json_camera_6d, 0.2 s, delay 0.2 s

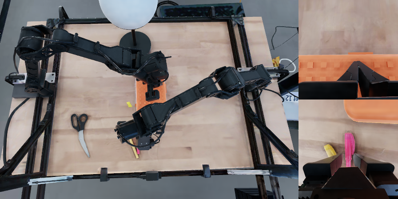R -50 130 791, -25 31 92, 97 0 26, 22. L 45 -65 791, 55 23 81, 5 95 -31, 0. Camera 809, 1 -30 -95
{"right": {"position": [-0.050, 0.130, 0.791], "rotation": [-0.079, -0.951, 0.300, 0.966, 0.002, 0.259], "gripper": 0.022}, "left": {"position": [0.045, -0.065, 0.791], "rotation": [0.837, -0.212, -0.505, 0.052, 0.949, -0.311], "gripper": 0.000}}

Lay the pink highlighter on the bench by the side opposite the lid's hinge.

{"right": {"position": [-0.051, 0.131, 0.795], "rotation": [-0.079, -0.953, 0.294, 0.966, 0.000, 0.259], "gripper": 0.000}, "left": {"position": [0.042, -0.063, 0.798], "rotation": [0.857, -0.202, -0.474, 0.054, 0.950, -0.308], "gripper": 0.000}}
